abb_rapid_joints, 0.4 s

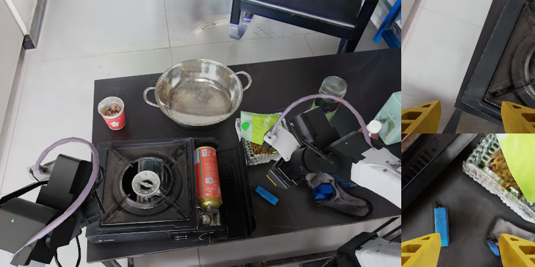R joints 19 66 43 -41 -4 -18, 252 -200 110, 40 21 -89, 60 -80 8, 49. L joints -28 51 57 -73 -23 -40, 193 272 204, 50 18 -84, 31 -95 -2, 51. Camera -88 66 826, 55 -10 -83, -18 -98 0
T_ROB_R: MoveAbsJ [19.0,66.2,43.4,-40.6,-3.5,-17.8], vmax, fine, tool0;
T_ROB_R: g_MoveTo 49.2;
T_ROB_L: MoveAbsJ [-27.8,51.3,57.1,-72.6,-22.9,-40.5], vmax, fine, tool0;
T_ROB_L: g_MoveTo 51.4;

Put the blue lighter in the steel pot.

T_ROB_R: MoveAbsJ [21.0,63.7,37.6,-38.7,-6.6,-17.0], vmax, fine, tool0;
T_ROB_R: g_MoveTo 44.2;
T_ROB_L: MoveAbsJ [-15.1,53.9,62.4,-71.1,-16.7,-30.9], vmax, fine, tool0;
T_ROB_L: g_MoveTo 53.1;
